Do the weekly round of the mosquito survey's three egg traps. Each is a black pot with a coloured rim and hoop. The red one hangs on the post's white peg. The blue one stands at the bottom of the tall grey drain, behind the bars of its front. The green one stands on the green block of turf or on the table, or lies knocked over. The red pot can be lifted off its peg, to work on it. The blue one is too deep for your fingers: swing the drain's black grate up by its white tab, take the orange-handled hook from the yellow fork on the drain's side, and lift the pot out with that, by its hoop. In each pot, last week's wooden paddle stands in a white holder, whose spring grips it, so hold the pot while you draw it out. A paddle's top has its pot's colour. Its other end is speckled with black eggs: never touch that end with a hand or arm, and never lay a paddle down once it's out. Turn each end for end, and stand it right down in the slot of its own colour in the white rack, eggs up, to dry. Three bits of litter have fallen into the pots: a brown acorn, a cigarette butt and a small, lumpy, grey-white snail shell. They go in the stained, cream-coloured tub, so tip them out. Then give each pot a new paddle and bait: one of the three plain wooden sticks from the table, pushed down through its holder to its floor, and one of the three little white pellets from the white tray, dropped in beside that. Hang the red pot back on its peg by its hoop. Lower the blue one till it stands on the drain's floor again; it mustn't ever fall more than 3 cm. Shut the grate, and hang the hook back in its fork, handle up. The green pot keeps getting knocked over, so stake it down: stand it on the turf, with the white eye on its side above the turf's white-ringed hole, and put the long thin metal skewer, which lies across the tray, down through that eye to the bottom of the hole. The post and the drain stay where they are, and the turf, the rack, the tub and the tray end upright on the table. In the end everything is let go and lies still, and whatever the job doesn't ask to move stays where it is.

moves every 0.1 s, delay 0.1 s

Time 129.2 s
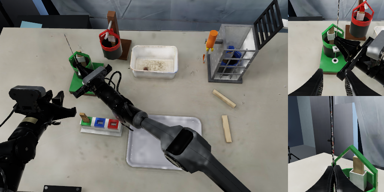C564 R440681370429489570570502571001 L435657331509550586599501489027

R499496499
R499497499
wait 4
R500499500500500499520
R500499500500500499520
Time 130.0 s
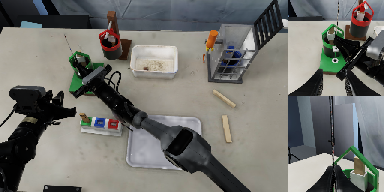C564 R439681369429489570570502571007 L435657331509550586599501489027

R500499500500500499513
hold
hold
hold
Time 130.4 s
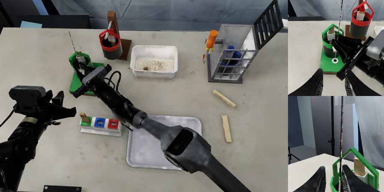C564 R439680369429489570570502571020 L435657331509550586599501489027

hold
hold
hold
R507503495
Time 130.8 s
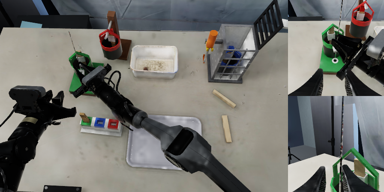C564 R439680369429489570570502571020 L435657331509550586599501489027

R514504489
R523503483
R528499479500501502500
R539493483500505503522
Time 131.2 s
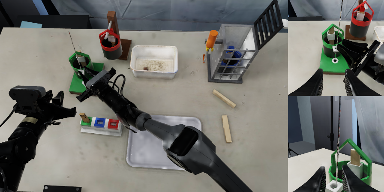C564 R446683364429493570571501571020 L435657331509550586599501489027

R548487489499508502522
R562482498498513502511
R574478506497517501500
R583476512497520500500
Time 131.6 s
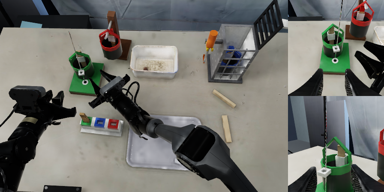C564 R462679359436496577577502564041 L435657331509550586599501489027

R587477515497522500500
R587479514496522499500
R587480513496522499500
R586480512496521498500
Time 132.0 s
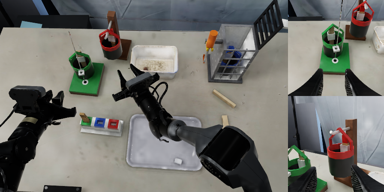C564 R490671361455501590590503545041 L435657331509550586599501489027

R586482511496521498500
R586483510495521497500
R585486509494521497500
R585487509493521497500
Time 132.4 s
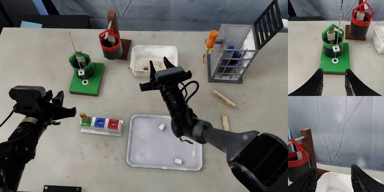C564 R518662362477505597597502523041 L435657331509550586599501489027

R585488509493521497500
R577490507494519497500
R570491506494517498500
R555495507495513498500
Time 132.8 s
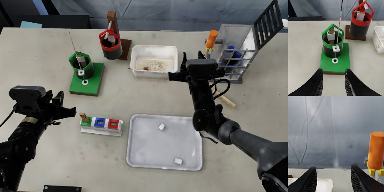C564 R543656363498511599600500502041 L435657331509550586599501489027

R543498508496510498500
R527503514497507499500
R515505519498504500500
R507504516
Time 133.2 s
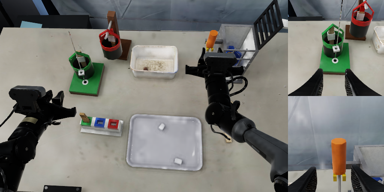C564 R554655366506513599600499494041 L435657331509550586599501489027

R504505511
R503505506
R502504505
R502504505
